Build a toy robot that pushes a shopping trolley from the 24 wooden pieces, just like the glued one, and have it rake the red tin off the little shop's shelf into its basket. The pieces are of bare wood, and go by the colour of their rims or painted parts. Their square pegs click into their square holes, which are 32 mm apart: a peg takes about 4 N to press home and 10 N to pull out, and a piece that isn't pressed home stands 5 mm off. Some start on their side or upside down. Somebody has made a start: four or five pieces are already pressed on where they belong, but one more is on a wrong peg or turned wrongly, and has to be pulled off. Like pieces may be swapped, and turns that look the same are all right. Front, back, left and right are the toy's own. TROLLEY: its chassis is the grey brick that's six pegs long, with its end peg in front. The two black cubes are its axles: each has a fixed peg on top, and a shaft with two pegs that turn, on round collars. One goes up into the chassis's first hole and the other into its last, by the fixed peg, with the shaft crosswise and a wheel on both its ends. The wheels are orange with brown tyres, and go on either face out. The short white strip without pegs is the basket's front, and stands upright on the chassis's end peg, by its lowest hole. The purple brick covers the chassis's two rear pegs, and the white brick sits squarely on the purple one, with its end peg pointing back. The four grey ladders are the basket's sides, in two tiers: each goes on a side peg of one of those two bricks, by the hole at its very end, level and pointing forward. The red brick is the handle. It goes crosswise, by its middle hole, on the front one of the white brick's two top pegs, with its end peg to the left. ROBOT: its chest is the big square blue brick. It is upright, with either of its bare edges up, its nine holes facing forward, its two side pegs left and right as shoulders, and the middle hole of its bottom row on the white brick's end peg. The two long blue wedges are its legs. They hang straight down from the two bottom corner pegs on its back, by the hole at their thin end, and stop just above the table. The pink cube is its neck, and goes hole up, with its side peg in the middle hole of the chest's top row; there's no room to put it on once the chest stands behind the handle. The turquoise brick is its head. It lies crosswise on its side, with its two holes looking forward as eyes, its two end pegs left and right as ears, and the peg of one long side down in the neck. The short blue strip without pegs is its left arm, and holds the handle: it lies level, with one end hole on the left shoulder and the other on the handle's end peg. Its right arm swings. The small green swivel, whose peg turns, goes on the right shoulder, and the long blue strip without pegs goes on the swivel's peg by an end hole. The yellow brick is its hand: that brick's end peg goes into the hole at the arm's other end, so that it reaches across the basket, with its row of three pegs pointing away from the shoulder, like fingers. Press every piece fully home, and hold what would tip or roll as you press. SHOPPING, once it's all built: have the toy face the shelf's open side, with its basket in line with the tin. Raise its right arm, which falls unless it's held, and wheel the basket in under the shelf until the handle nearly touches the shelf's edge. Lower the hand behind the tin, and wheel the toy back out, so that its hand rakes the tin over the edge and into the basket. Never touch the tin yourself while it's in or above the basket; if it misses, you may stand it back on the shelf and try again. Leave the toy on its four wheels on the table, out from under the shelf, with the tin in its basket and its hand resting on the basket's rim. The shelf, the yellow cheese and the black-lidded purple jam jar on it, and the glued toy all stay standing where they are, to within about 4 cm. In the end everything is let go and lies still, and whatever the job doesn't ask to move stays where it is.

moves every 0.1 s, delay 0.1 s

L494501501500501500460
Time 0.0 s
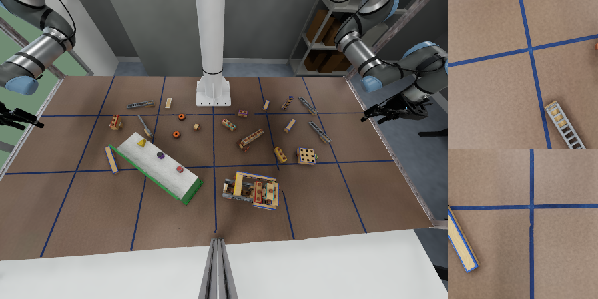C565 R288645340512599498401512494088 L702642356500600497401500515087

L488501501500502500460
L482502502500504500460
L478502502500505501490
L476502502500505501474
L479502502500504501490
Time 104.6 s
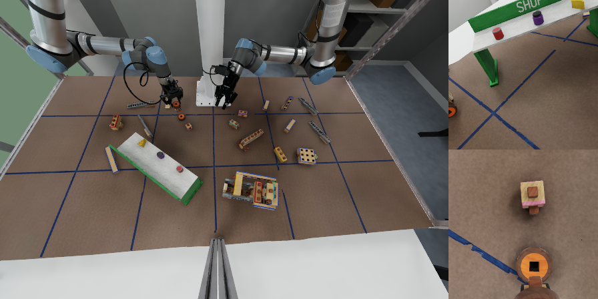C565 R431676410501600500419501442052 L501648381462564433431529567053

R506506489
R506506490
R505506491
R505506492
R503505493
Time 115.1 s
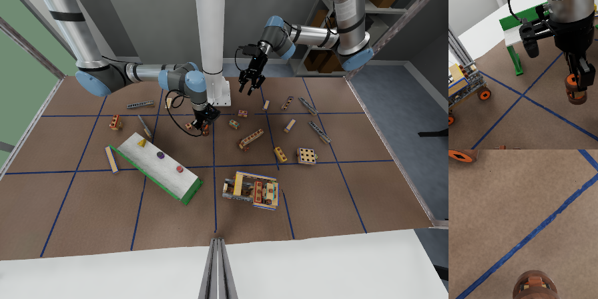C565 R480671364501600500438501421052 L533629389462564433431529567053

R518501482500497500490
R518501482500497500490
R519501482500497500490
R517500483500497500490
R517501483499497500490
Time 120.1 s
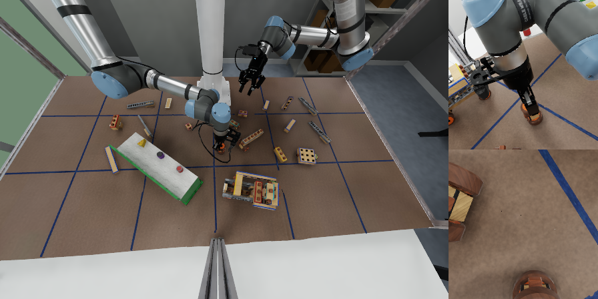C565 R504687341501600500453500412057 L533629389462564433431529567053

R501499501500500500511
hold
hold
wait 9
R500497499 L501504497501500499493
R500494500 L503509493503500499493
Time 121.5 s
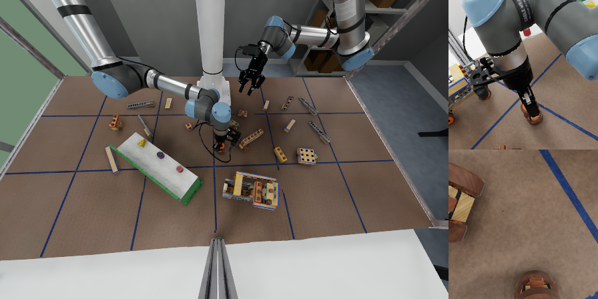C565 R504687342501600500453500412063 L533629389462564433431529567053

R500490500 L505514490504500498493
R500487499 L506517487505500497490
R499486499 L506518486505500497500
R499483498 L506519485506500496500
R498480498 L507519485507499496500
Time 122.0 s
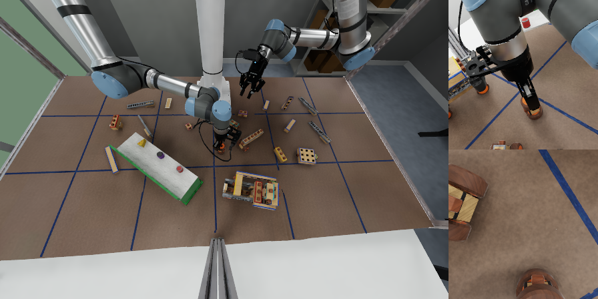C565 R504684342501600500453500412063 L534634386464568436432528568044

R498478498 L507520485508499495500
R498477498 L507520485508499495500
R497476498 L507520485509499495500
R497476498 L507520485509500495500
R498481498 L506515488507500496500
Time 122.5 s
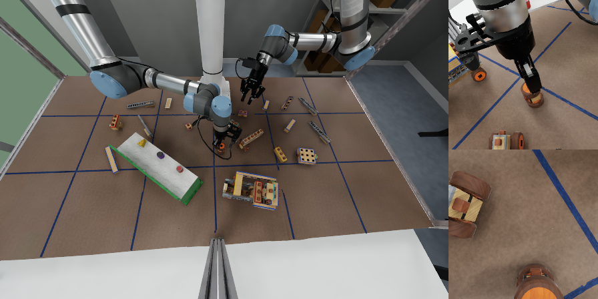C565 R504677342501600500453500412063 L536640381468575442433525570043

R493484498 L505513489506500496500
R489486498 L505512490506500496500
R484486498 L505512490506499496500
R479487497 L505513490507499496500
R478487497 L505513490507499496500
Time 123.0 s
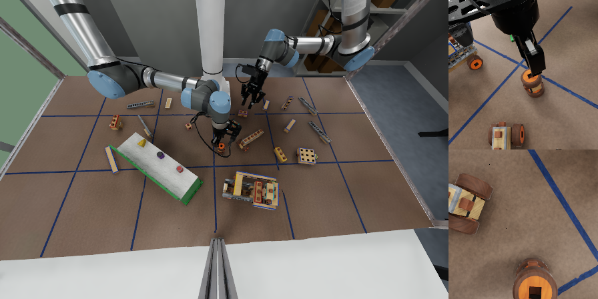C565 R501672342501600500453500412063 L537644378471580447434523572043

R477487497 L505514490507499496500
R477488497 L505513490507500496500
R479489498 L504512491506500497500
R478492498 L504511491506500496500
R477493498 L504511491506500496500
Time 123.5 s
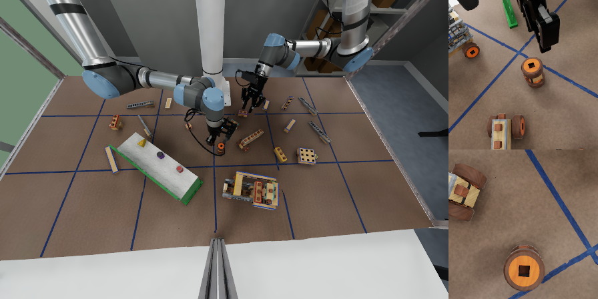C565 R495669342501600500453500412063 L538647376474584453435520573043

R476495497 L505512491507500496500
R475495497 L505512491507500496500
R474496497 L505512490507499496500
R474496497 L505512490507499496500
R473496497 L505513490507499496500
